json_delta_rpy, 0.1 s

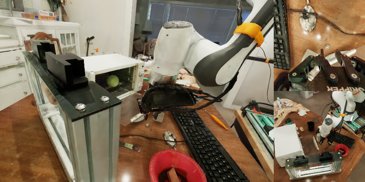R 539 151 58, 9 -15 -98, 82 57 -1, 34. Camera 466 588 384, 28 -85 -45, -93 -36 11

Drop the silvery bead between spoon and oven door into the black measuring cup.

{"arm": {"position": {"x": 0.2, "y": -0.1, "z": -1.4}, "grip": 0.39}}
